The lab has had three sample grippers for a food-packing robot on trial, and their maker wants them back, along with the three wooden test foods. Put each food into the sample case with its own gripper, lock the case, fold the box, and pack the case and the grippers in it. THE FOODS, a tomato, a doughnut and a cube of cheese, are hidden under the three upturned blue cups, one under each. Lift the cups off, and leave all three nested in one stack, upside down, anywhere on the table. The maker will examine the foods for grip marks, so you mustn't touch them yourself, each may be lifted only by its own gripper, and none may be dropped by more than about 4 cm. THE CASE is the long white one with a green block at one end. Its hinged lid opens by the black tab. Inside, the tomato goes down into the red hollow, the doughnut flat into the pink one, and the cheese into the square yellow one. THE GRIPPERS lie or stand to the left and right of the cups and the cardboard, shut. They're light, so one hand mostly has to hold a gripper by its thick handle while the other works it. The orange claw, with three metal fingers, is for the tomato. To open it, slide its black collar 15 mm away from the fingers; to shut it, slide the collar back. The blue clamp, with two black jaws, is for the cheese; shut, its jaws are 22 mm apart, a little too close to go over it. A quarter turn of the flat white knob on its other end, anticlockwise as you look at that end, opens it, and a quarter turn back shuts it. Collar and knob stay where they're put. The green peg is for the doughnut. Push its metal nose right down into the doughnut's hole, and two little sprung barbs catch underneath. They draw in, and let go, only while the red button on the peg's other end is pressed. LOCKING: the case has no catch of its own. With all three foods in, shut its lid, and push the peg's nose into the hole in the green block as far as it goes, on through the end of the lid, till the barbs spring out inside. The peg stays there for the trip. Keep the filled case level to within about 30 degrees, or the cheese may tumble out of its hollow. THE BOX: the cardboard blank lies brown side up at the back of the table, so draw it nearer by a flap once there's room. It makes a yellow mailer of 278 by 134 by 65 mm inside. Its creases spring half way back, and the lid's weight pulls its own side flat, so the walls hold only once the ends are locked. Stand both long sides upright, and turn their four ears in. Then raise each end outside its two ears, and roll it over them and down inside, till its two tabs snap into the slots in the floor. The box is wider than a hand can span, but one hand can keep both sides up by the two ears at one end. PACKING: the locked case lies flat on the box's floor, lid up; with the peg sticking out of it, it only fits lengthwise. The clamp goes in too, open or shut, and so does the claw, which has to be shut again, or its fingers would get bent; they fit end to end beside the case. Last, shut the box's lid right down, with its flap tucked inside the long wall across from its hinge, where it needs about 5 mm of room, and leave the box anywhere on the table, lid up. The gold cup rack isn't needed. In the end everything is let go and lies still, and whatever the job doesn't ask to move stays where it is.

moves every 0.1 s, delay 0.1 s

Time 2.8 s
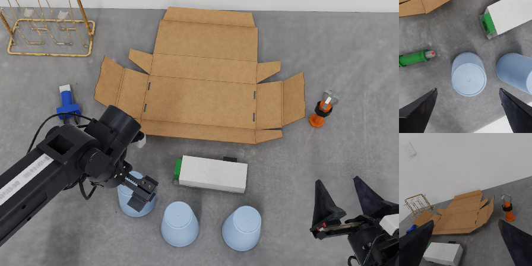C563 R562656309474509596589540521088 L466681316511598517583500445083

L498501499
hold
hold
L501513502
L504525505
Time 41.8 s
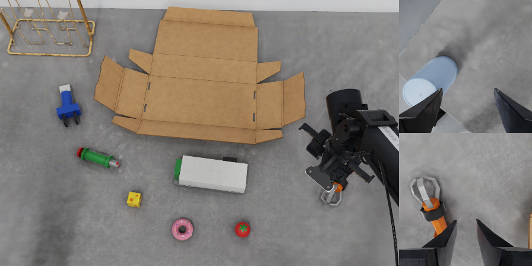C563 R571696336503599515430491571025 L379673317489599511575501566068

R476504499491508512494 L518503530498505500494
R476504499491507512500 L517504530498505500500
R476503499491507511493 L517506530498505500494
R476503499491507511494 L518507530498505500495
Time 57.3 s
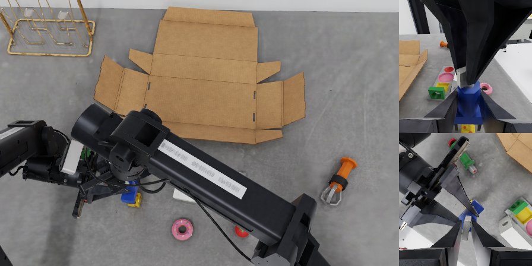C563 R466675317477596514579510560013 L469682316597520487486502401026

R500500499513446492500
R500500499508464495500
R501502499504483497500
R501510499500495499500 L500507500
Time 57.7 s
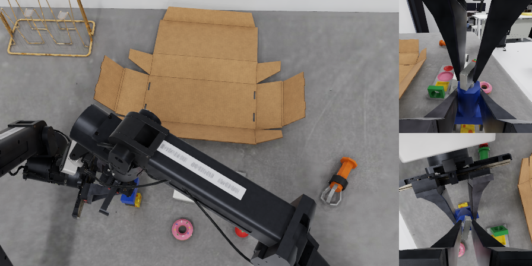C563 R466674317477596514538496592012 L469683316597520486486502401026

R501517500 L500514500
R501521500 L500519501
R500521500 L501519501
R500513500 L501511501
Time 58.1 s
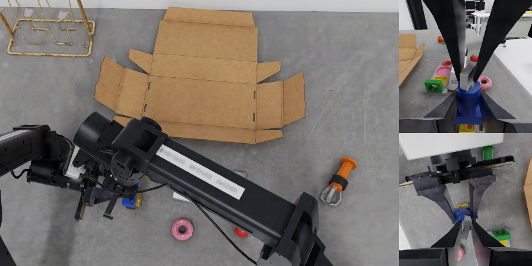C563 R466680317477596514536495593012 L469689315597521486485501401026

R500505500 L501503501
R500501500495518502500
R501501500491536505500
R501501499487549506500
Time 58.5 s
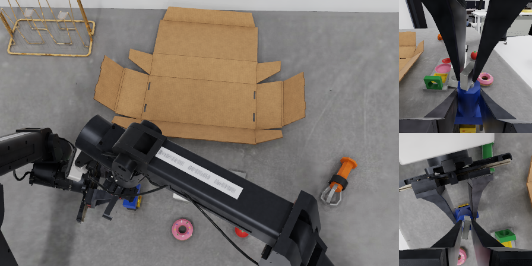C563 R466682317477596514546498589012 L469691316597521486485502401026

R501502498486553507500
R501501499486554507500 L500498501
R501502500486555507500
R501502500486554506500 L500498500
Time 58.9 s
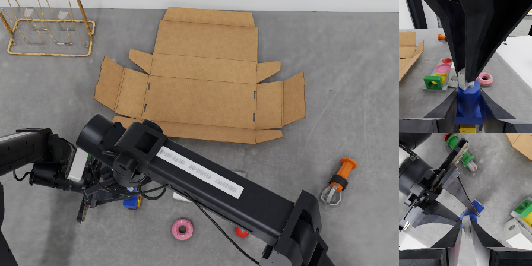C563 R466682317477596513585513551012 L469691316597521486485502401026

R500502499486552507500 L501498500
R500502498487549506500
R499503498488547506500
R499503498492530504500
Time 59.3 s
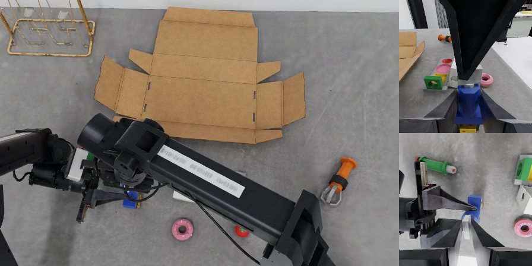C563 R467682316478597514595524481012 L469691316597521486486502401026

R498502498496514502500
R499502497498504501514
R499502497498502500514
R499502497498501500509
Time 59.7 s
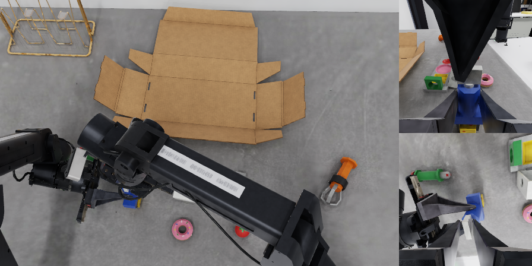C563 R466682317478596514589526463021 L469690316597520487486502401026

R500503497
R501505497
R502504498
R502492498501493498500 L500492500
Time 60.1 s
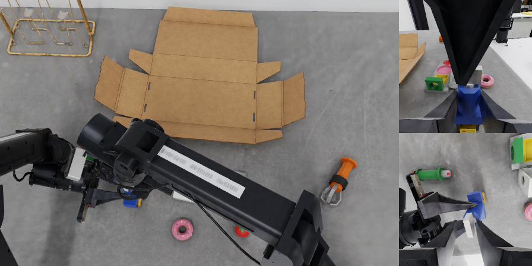C563 R466682316477596513589526462026 L469690316597520487486502401026

R503480499503486497500 L500483500
R503472499504481497500 L500477500
R504473498504480496500 L501477500
R515468502504487498500 L510472504
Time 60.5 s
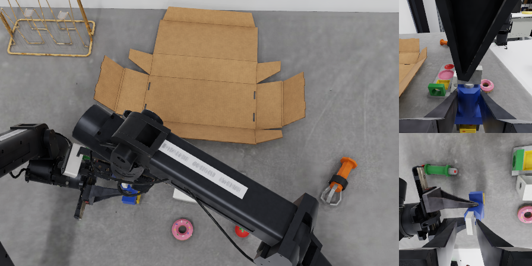C563 R466674316477596513594526477026 L469684316597520487486504401026

R524461505505494502500 L519466508
R532464504504499502500 L522472511499501500490
R534471502502500500500 L519481512
R534481499 L518488511
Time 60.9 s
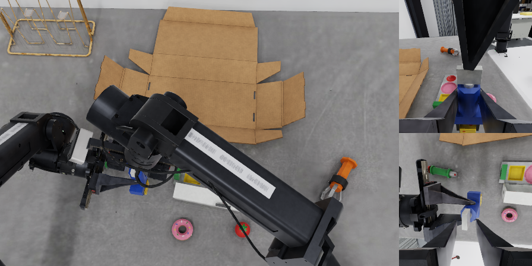C563 R475662317476596515595527484026 L476674318597521485484503401026

R536484497500500497500 L518486512
R538486500 L524489515501500499490
R539491504502500499500 L529492517501501498490
R532495506503500500500 L528494517
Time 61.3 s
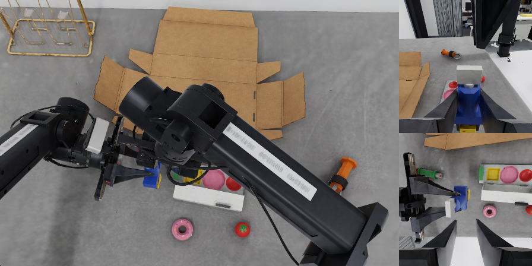C563 R489657316480597514596523483026 L483671321596521484484502401026

R524501514503500500500 L528501518
R517506518502500499500 L527507518501500499490
R514508519501501498500 L525511517
R508507517500501498500 L519511514501500501490
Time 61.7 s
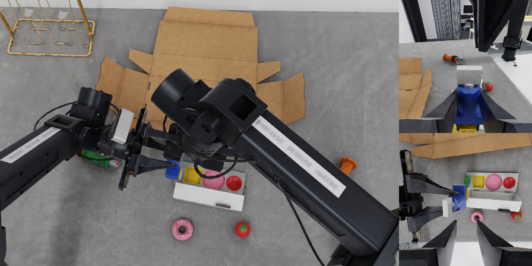C563 R498659320482597516596521481026 L494672326597519482482502402026

R503508516499500498500 L514510513
R502508514499500498500 L511508511
R502506511499500498500 L510506510
R501504508 L508504509503500500490
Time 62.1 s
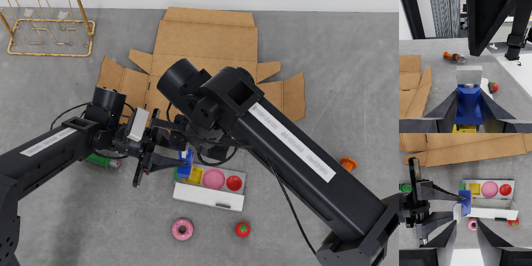C563 R500662326485598514596518480026 L499676328596520482481500402026

R501503508499499499500 L507504509
R501502508 L507504508
R502503507499500499500 L507504508503499500490
R502503506 L507504508503499499490
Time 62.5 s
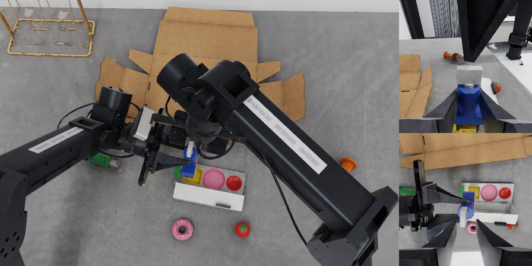C563 R500664329487598513597516479026 L501678329596520481480500402026

R501502505 L505503508
R500500503 L503502506
R500498502 L501501504
L501501504
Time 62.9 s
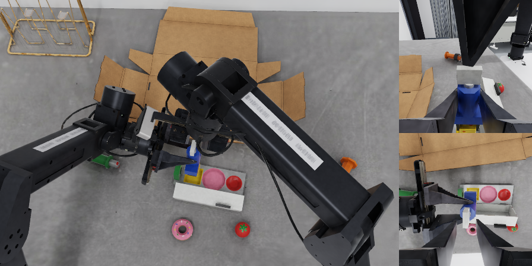C563 R500665330487598512597515479026 L502678330596519481481501402026

L501501504
L501501504
L501501503
L500500502
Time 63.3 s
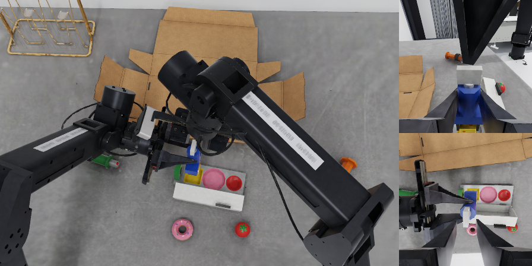C563 R500665330487598512597515479026 L502679331596519482481502402026

L500500502
hold
hold
hold
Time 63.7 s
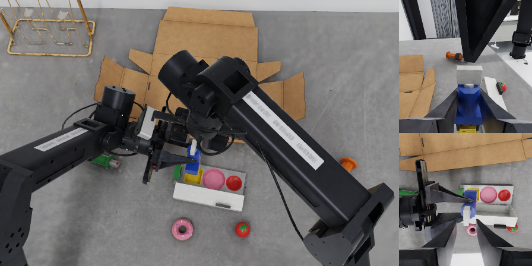C563 R500665330487598512597515479026 L502679331596520482481502402026

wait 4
R499512500 L500509499
R498523501 L500518499
R497527503 L499522499
R496525504 L499520500
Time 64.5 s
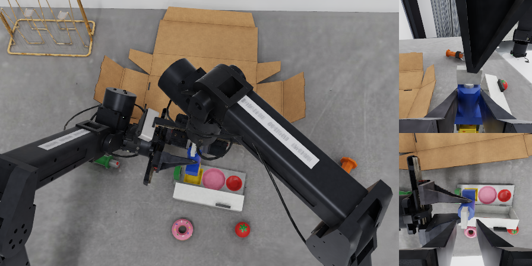C563 R501671330489599511597513479026 L502682331596520482481502402026

R496524504502499501500 L500517500
R496525504 L500517499
R497514503502500501485 L500511499
R498504503502500501485 L500505499
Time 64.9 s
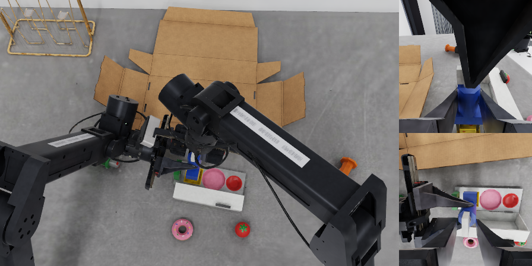C563 R500681330489599511597513480023 L502689331596520482481502402026

R498497502502500501490
R498497501
R498497501 L500501499
R498497501 L499502499
R498497501504479499500 L500501499
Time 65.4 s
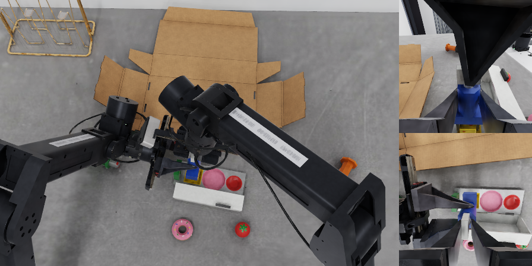C563 R500682331489599511597513480012 L502689331596520482481503402026

R498497501507457496500 L500501498
R498498501509443494500 L500501499
R498498501509439493500 L500501499
R499498501509439492500
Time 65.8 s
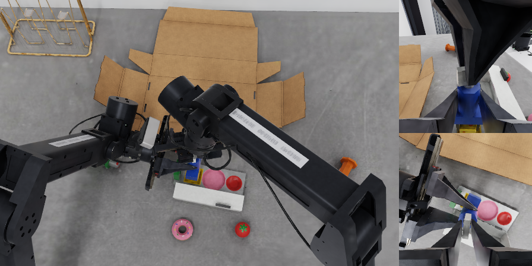C563 R500682331488599512595508529012 L502689331596519482481503402026

R499499500508439492500
R499499500505460495500
R499499500502481498500
R499500500501494500515
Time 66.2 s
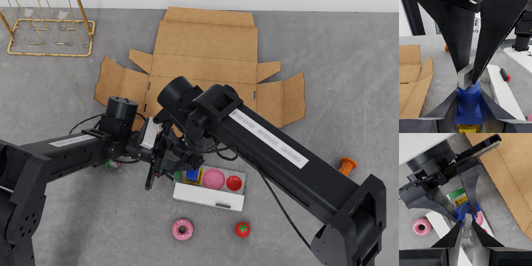C563 R500682332488598513563497578012 L502689331596519482481503402026

R499500500500498501515
R499500500500500501510
hold
hold
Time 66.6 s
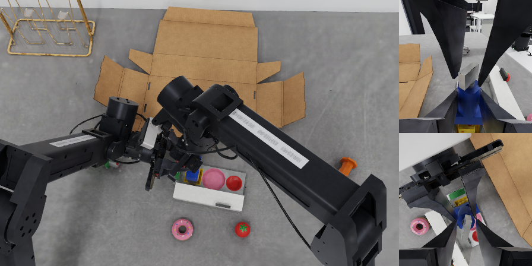C563 R500681332488598513560497580026 L502690331596520482481502402026

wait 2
R501485499 L499490500
R502470498499500500500 L500481500
R503461497 L500474500
R505465494497500498500 L500473501
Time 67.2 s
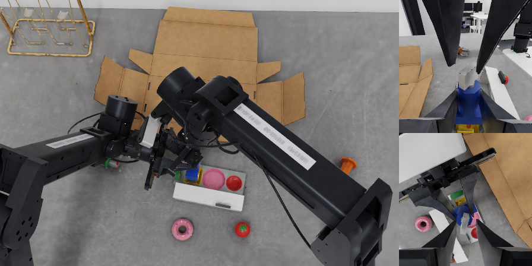C563 R499673332486598515560496580026 L502686331596520482481502402026

R505483494497500497500 L500483500
R504497495497500497500 L500492500
R502505497498500498500 L500497500
R500504499 L500497501
